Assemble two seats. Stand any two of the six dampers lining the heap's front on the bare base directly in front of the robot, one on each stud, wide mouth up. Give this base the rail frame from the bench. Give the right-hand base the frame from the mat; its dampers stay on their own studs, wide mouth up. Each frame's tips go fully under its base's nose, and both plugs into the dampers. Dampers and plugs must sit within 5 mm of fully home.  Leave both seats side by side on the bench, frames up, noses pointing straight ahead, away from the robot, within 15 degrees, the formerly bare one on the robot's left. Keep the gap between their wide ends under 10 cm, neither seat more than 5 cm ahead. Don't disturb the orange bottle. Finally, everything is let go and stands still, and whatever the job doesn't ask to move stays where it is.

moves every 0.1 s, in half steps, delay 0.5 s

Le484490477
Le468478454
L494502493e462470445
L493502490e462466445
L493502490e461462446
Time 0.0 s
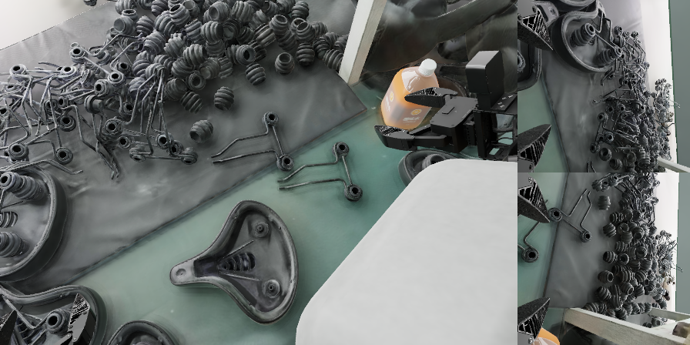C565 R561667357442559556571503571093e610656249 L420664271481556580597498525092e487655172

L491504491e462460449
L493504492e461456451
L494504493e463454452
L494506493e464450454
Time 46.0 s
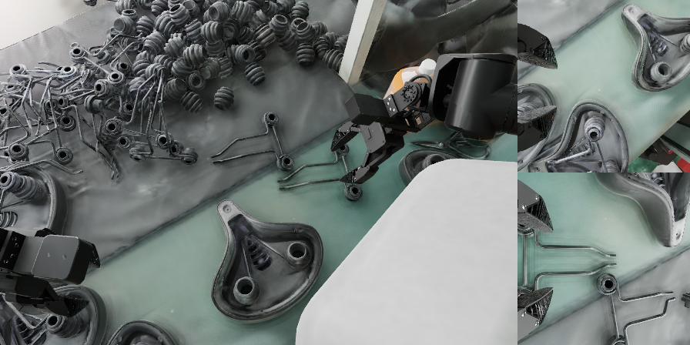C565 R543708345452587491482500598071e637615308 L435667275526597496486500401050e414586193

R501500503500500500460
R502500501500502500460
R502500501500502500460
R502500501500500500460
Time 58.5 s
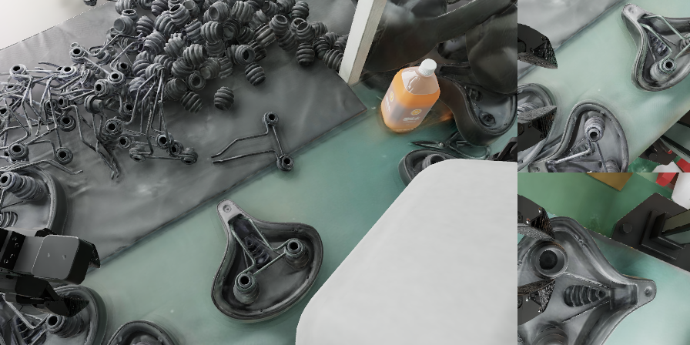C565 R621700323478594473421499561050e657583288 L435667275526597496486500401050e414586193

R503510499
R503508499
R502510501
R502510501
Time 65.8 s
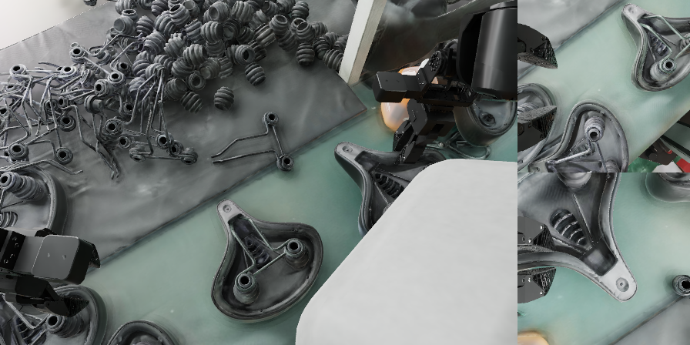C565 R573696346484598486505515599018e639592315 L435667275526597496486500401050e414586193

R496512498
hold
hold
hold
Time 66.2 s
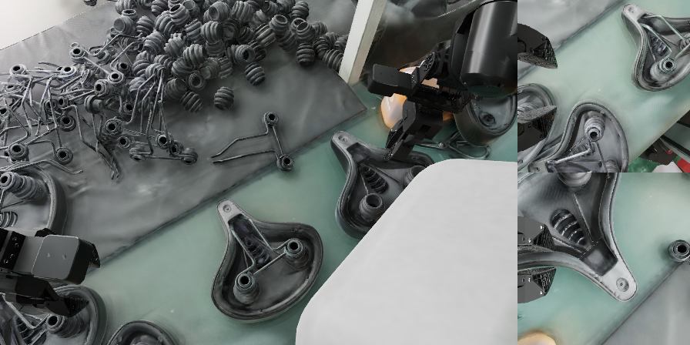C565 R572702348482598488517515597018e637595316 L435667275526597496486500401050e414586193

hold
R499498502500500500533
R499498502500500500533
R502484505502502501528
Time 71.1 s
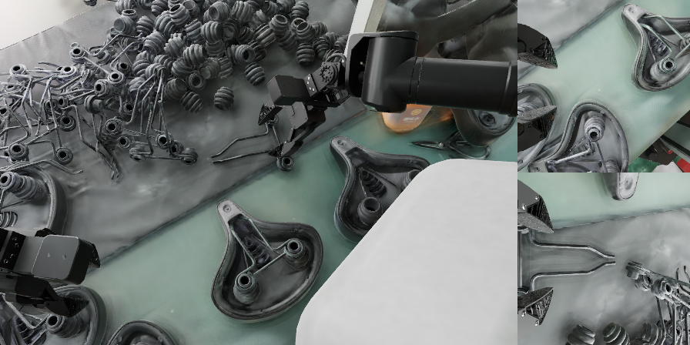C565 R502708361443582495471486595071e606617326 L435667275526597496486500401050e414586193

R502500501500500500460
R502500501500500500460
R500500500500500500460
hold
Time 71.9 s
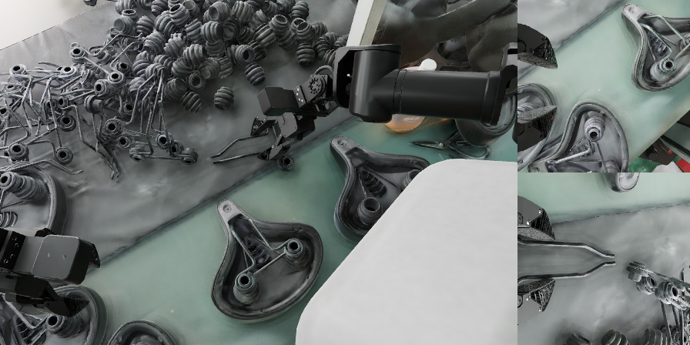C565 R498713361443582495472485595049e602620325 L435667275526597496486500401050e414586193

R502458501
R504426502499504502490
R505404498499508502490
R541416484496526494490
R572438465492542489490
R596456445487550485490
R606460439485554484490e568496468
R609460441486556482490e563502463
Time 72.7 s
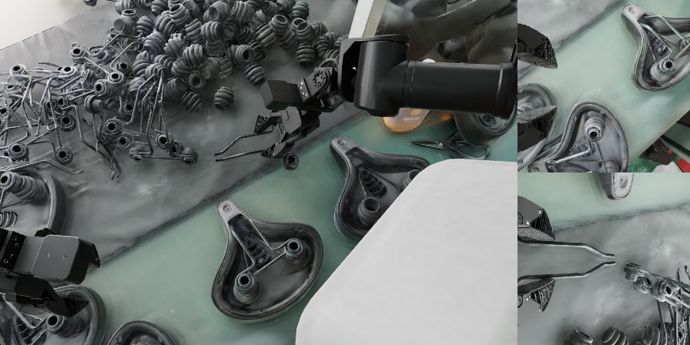C565 R501706359444583495474488596049e607617325 L435667275526597496486500401050e414586193

R609462445486558482490
R614462445486558482490
R624464443485562480490
R630466439483564479490
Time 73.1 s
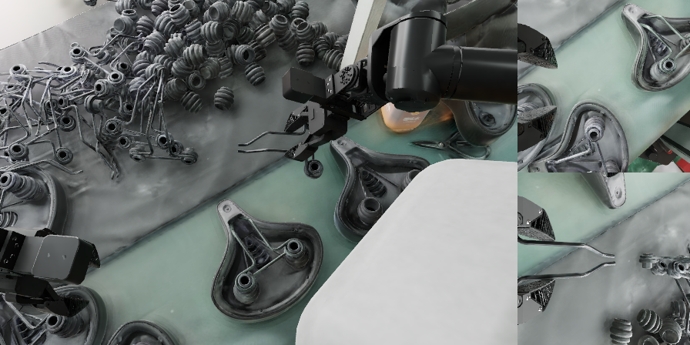C565 R518696352454588506506497600049e619611323 L435667275526597496486500401050e414586193

R633470438484564477490
R613476447487552481490
R597482448488542483490
R570486464493530488490
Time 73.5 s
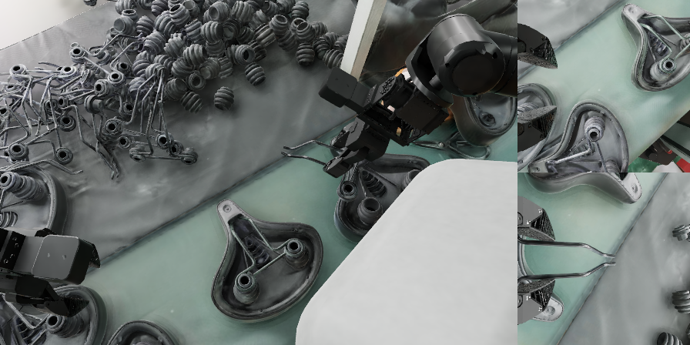C565 R540689340469594512545503589049e632607316 L435667275526597496486500401050e414586193

R548490474493520490490
R522494486497510496490
R506498496e501484498
hold
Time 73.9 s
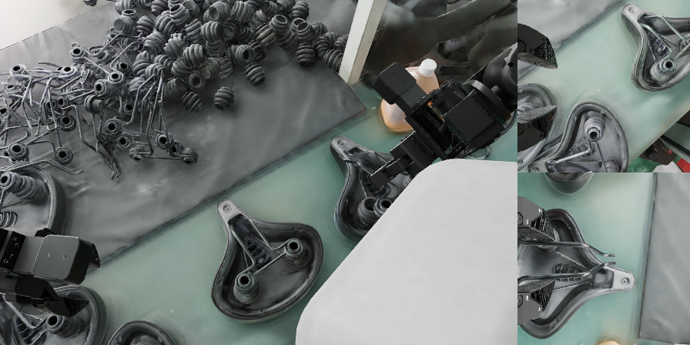C565 R564683329487599511579503562049e645589308 L435667275526597496486500401050e414586193

hold
hold
hold
hold
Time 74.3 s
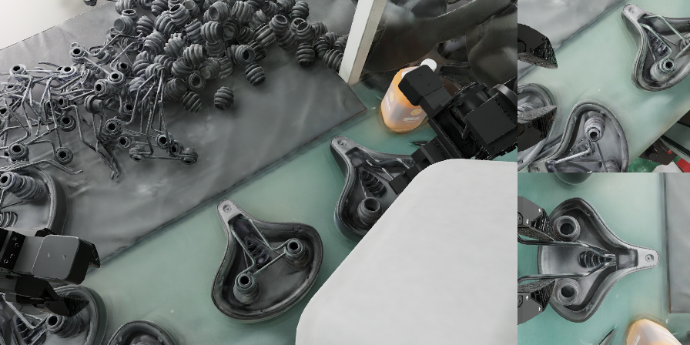C565 R572682325494599509586501551049e648579304 L435667275526597496486500401050e414586193

hold
hold
R492514512496498498490
R485528524494498495490
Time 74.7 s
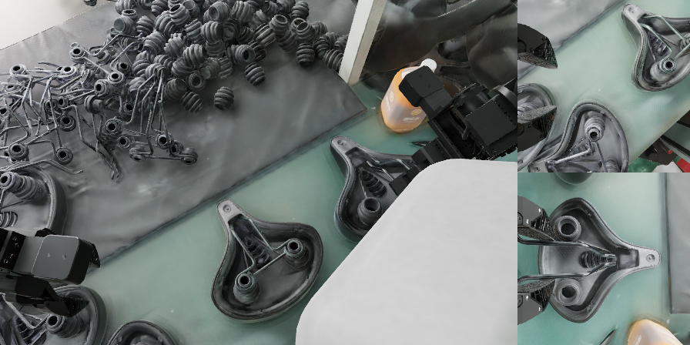C565 R572682325494599509586501551049e648579305 L435667275526597496486500401050e414586193

R479536532493500497490
R477536531494500499490
R483534527
R485530524
R491524520
R490518517
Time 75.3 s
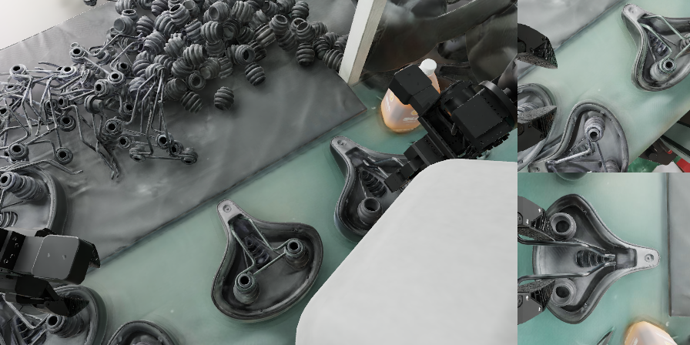C565 R570685328496600506585500553049e646587307 L435667275526597496486500401050e414586193

R489510519
R486506520502500501490
R487506518504500502490
R491508515505500503490
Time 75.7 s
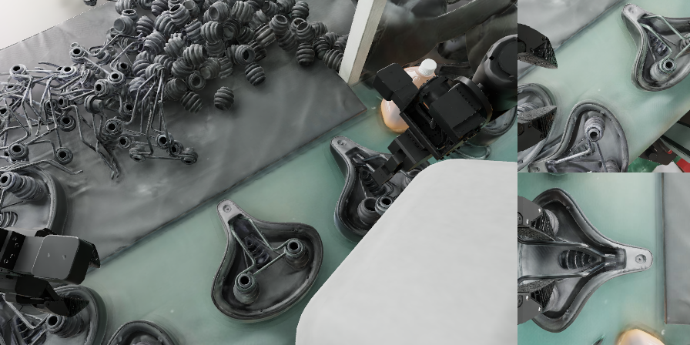C565 R567692333496600505585501552049e642599310 L435667275526597496486500401050e414586193

R494512508508500506490
R496514503510500507490
R502510496505498503490
R502510496505500503490
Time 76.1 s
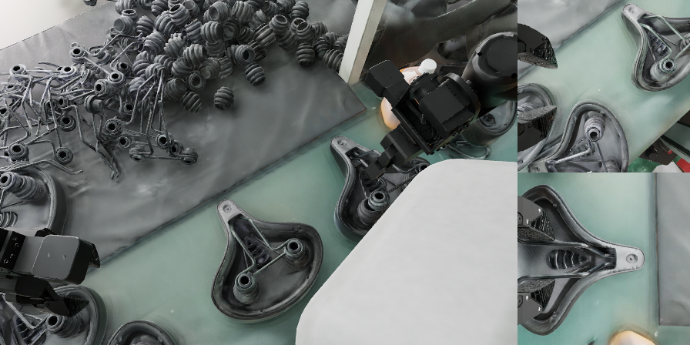C565 R565694336496600506585501552049e640603311 L435667275526597496486500401050e414586193

R501510498509500504490
R503510495505498503490
R502512496504500502490
R501514498503500504490
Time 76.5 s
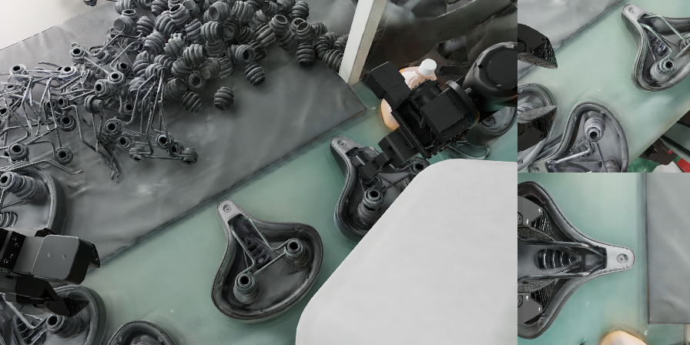C565 R564696339492599512585501552049e641602310 L435667275526597496486500401050e414586193

R503510495
R503506495
R503504495
R503504495
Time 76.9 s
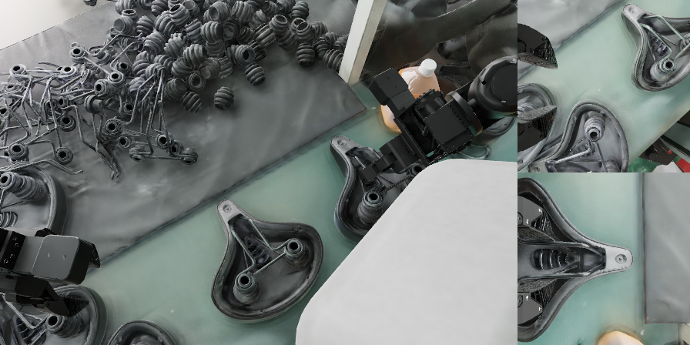C565 R563698339489598517585500552049e643600309 L435667275526597496486500401050e414586193

R503504495
R503504495
R503504495
R502504496
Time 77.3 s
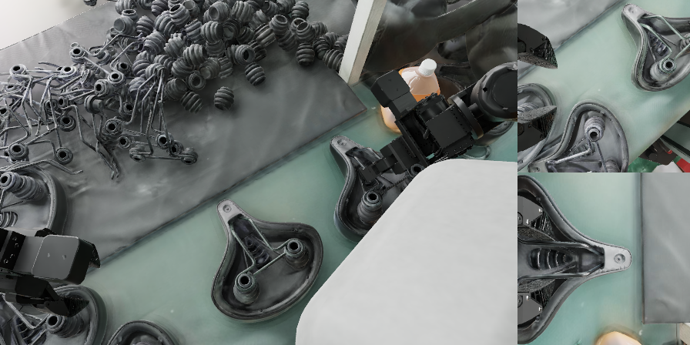C565 R563698339488598518585501553049e643599309 L435667275526597496486500401050e414586193

R502504496
R502504496500500500514
R502502496500500500514
R503488493499500497512
R502468496501500498506
R495430491
R493400486505500503500
R461388471510500507500
R433392455515500507500
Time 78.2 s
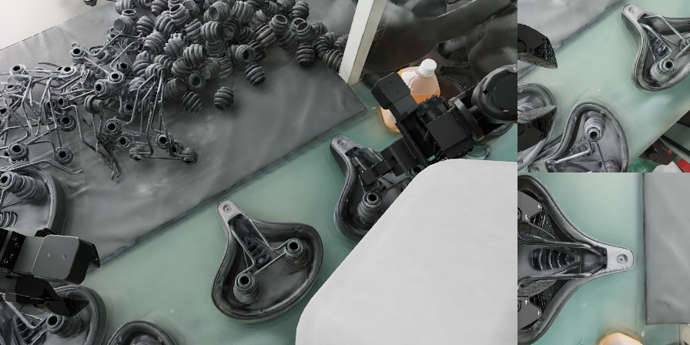C565 R564699338488598517585501553058e644598308 L435667275526597496486500401050e414586193

R418398444515496509500
R415402445515496511500
R435426459512498508500
R449446472507498508500
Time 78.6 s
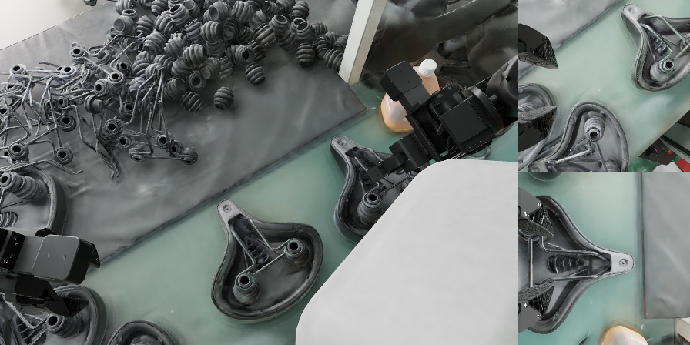C565 R563685334488598518586501552061e645590308 L435667275526597496486500401050e414586193

R474470490505498504500
R489486499
R496494503
R496496503
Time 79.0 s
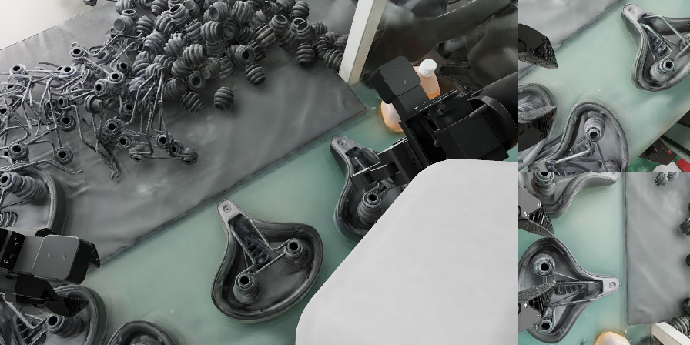C565 R549666323485595527585499552061e643593310 L435667275526597496486500401050e414586193

R496496503
R498496504
R497496505
R497496505
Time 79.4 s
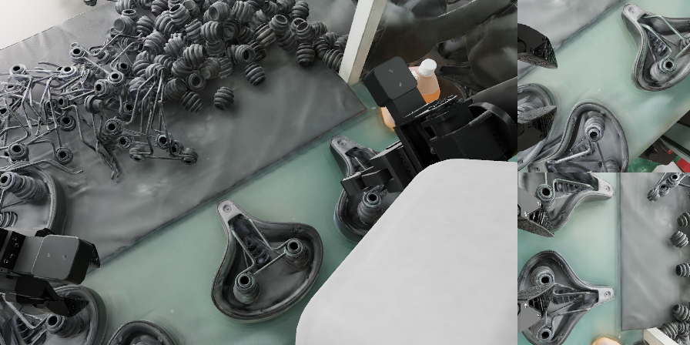C565 R545661320482594529585500553061e640599312 L435667275526597496486500401050e414586193

R498496504
R498496504
R498496504
R498496504
R498496504
R498496504
R498498504
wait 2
R511512492504500500500
R519524482509500500500
R536546460514498498500
R546558449520496496500
R555568433517494492500
R556570431516496494500
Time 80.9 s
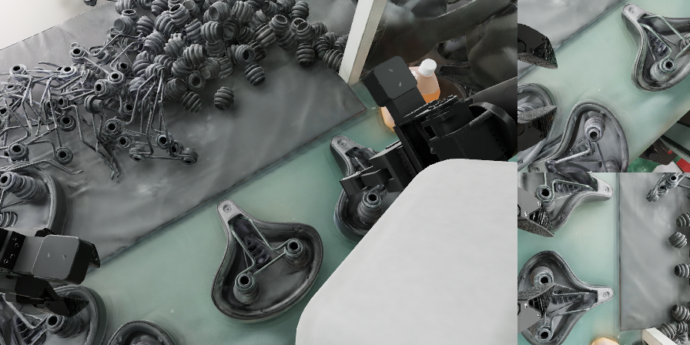C565 R545661321482593531585499553061e641599311 L435667275526597496486500401050e414586193

R556572431516498494500
R558574428514498493500
R557574430514498493500
R558572432514498493500
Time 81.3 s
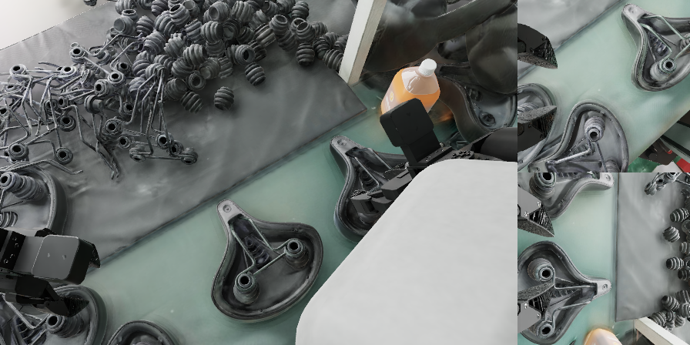C565 R551668317481587545585491553061e645596307 L435667275526597496486500401050e414586193

R546558444510500493500
R537544458505500494500
R519524478
R510512487
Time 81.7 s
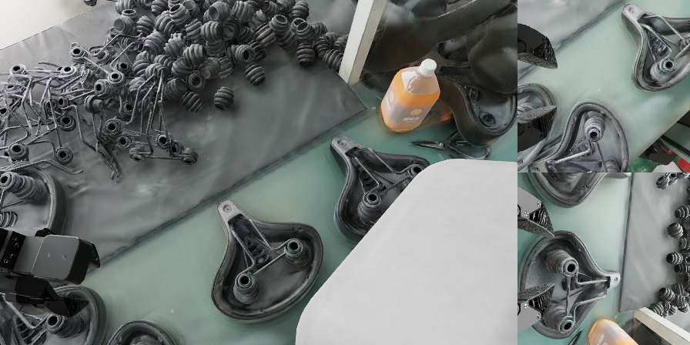C565 R560680307481578559583481552061e648603300 L435667275526597496486500401050e414586193

R502502496
hold
hold
hold
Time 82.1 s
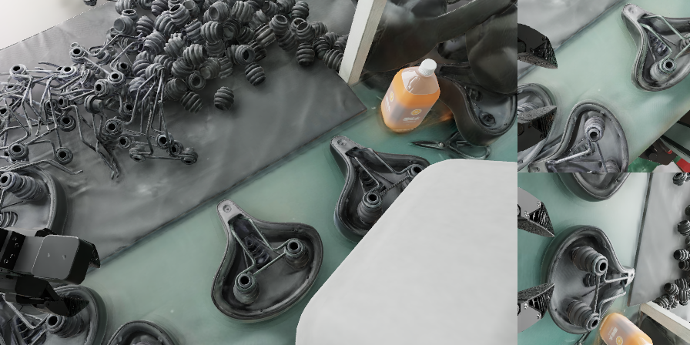C565 R568690298483574565582474551061e650610293 L435667275526597496486500401050e414586193

hold
hold
hold
hold
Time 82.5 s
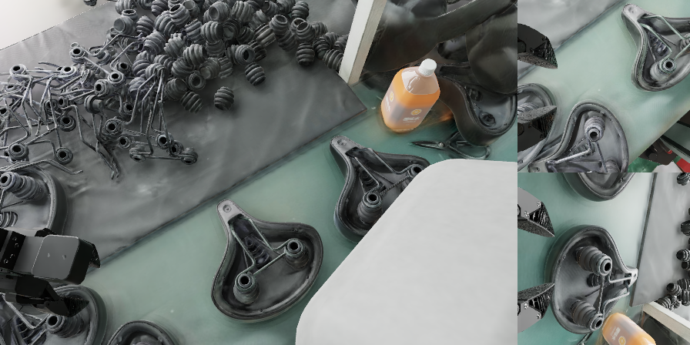C565 R568690298483574565582474551061e650610293 L435667275526597496486500401050e414586193

hold
hold
hold
hold
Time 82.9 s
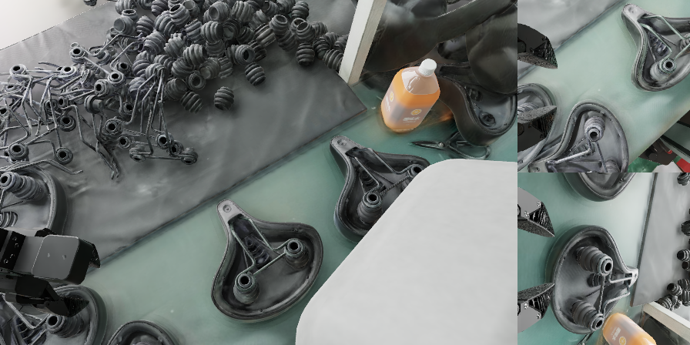C565 R568690298483574565582474551061e650610293 L435667275526597496486500401050e414586193

hold
hold
hold
hold
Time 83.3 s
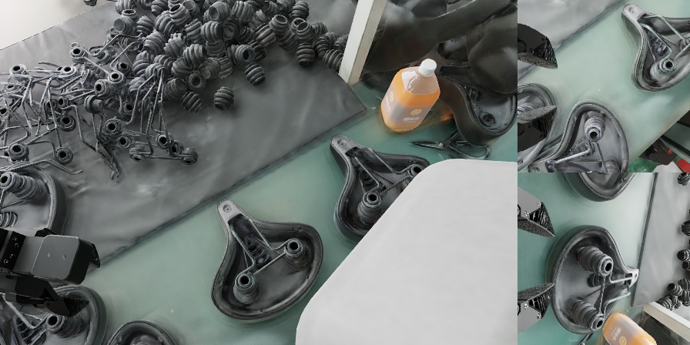C565 R568690298483574565582474551061e650610293 L435667275526597496486500401050e414586193

done
